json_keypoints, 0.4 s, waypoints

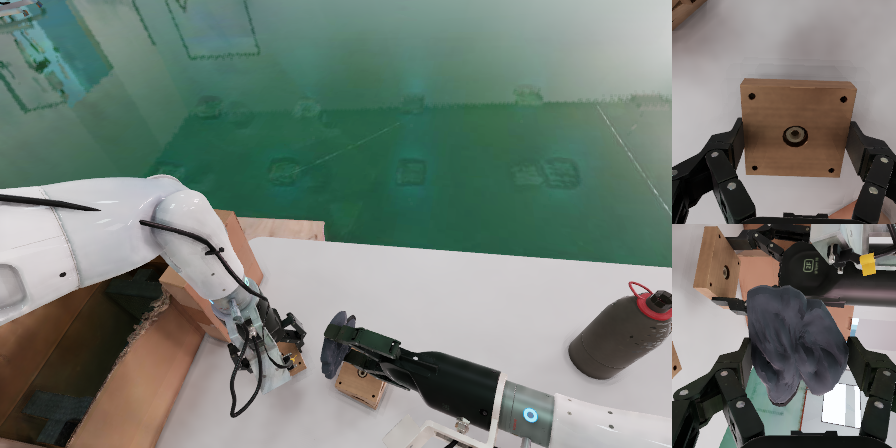R 412 142 177, 22 95 -22, 5 21 98, 73. L 406 273 47, -1 -4 -100, -66 75 -2, 79. Camera 215 31 712, 61 24 -75, 24 -96 -12
{"right": {"points": [385.9, 28.2, 202.8, 409.6, 132.5, 131.0, 413.9, 152.4, 222.2]}, "left": {"points": [407.3, 277.5, 167.3, 373.5, 310.0, 46.3, 438.8, 235.8, 48.5]}}

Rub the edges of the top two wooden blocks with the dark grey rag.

{"right": {"points": [385.7, 28.3, 202.8, 410.4, 136.8, 150.8, 412.8, 148.1, 202.3]}, "left": {"points": [404.9, 271.2, 215.5, 376.9, 272.3, 95.3, 426.0, 241.6, 97.6]}}
